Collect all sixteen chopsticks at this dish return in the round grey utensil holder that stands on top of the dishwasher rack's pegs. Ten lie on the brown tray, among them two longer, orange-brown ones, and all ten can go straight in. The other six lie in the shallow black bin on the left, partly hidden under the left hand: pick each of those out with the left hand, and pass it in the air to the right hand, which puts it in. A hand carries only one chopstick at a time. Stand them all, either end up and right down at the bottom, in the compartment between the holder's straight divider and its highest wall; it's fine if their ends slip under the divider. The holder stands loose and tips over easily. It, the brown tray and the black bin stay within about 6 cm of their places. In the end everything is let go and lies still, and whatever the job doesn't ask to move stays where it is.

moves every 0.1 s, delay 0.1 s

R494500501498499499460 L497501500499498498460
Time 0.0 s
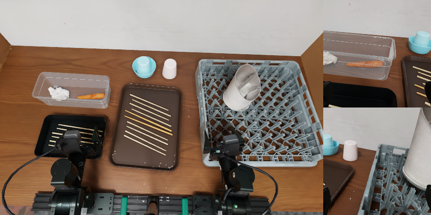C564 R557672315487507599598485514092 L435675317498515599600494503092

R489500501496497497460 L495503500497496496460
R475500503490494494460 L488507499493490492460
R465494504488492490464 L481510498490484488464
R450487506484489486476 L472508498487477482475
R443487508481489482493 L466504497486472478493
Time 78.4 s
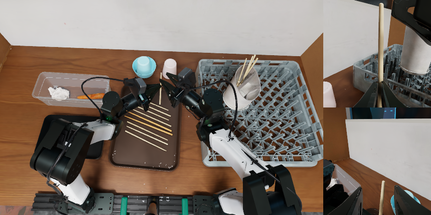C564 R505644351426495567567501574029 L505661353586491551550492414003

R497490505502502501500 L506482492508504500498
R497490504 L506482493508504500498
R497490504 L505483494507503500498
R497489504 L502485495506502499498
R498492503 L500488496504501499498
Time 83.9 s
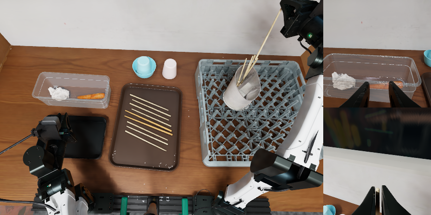C564 R583588376464509593593505536005 L420664325496509600600501504019

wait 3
R501506501
R501511501
R500526500
R498533495
R496539490
R494543488
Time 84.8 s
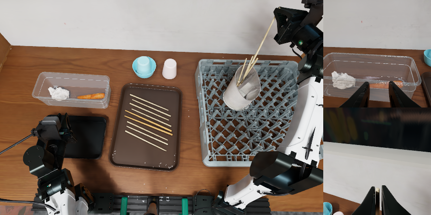C564 R585599379464510593593505536005 L420664325496509600600500504019

R496547487
R498550487
R500549486
R500548485
R500544485
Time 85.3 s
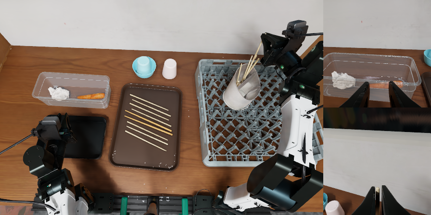C564 R585621376465509593594505535005 L420664325496509600600500504019

R499540485
R499533486
R499527487
R498517489
R497512490
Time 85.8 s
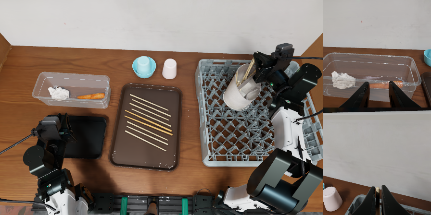C564 R587638373465510593594505535005 L420664325496509600600500504019

R497506492500500500514
R496502493500500500514
R496498494501500500511
R497496494
R497491493
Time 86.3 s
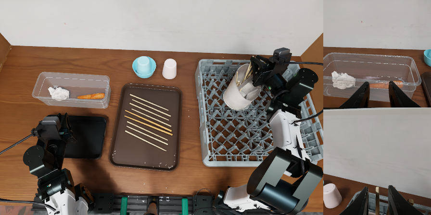C564 R587641372465509593594505535018 L420664325496509600600500504019

R497486492
R498470490
R500455489
R480449483498495493500
R459451475495491486500
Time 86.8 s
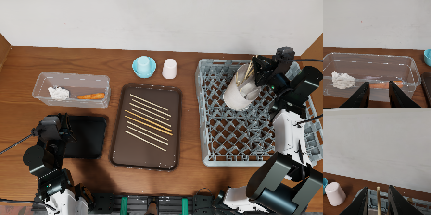C564 R587638370465515592593510534018 L420664325496509600600500504019

R437467470494486479500
R426481472494482474500
R427501475493483473500
R433512478494486473500
R438522480495489476500
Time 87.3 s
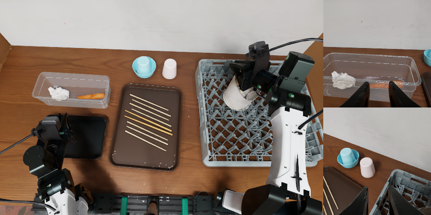C564 R560635357450542576585504553018 L420664325496509600600500504019

R441527480495491478500
R444537480493493480500
R446549479489495482500
R448553480488496483500
R448553480488496483500
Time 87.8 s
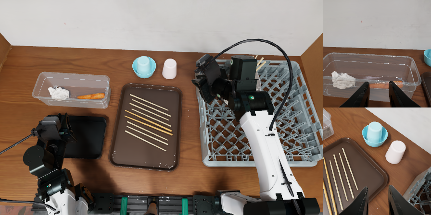C564 R531647349449561561572491569018 L420664325496509600600500504019

R448556481487497484500
R448561481485497484500
R448562481485498484500
R448559481486498484500
R447555482487498484500
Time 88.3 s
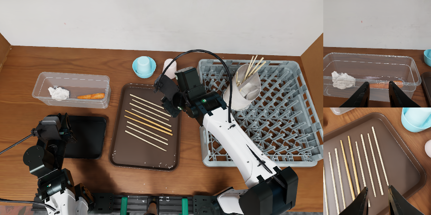C564 R505669340455579542559490580018 L420664325496509600600500504019

R445548484489497485500
R442542487491497486500
R441542486491496487500
R442543486491496487500
R445545486491496487500
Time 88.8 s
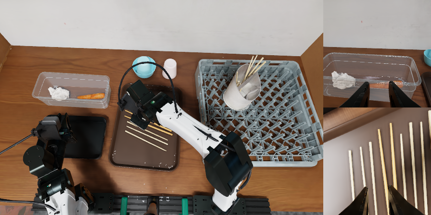C564 R480691331469593521547496588018 L420664325496509600600500504019

R460543489493498489500
R474542492494499490500
R489532495496501492500
R495522499498502494500
R498511500500502496500
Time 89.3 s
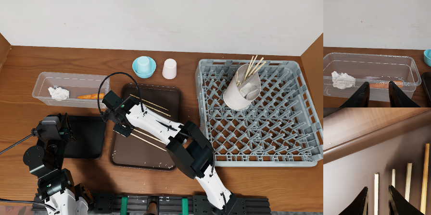C564 R468708326482598508542501591018 L420664325496509600600500504019

R497503500
R497501499
R497501499
R497502499
R497502499
R498502499
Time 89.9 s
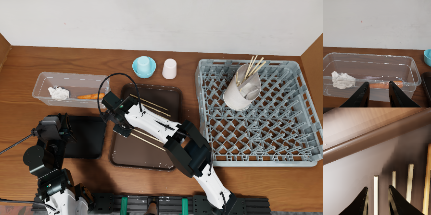C564 R467710327483598508543500590018 L420664325496509600600500504019

R500502499
hold
hold
hold
hold
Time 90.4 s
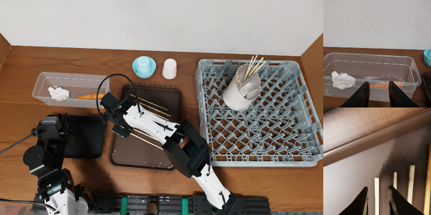C564 R467710326485598509543499590018 L420664325496509600600500504019

R501504499
R502507500498500499500
R503513499497500498500
R504518498497499497500
R505517498497499497500
R505515498497499497500
R504512499498500498500
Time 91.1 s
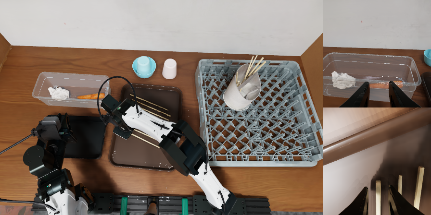C564 R468715326488599506543500590018 L420664325496509600600500504019

R503511499498500498500
R502506500
R503506500
R503506500
R503506499
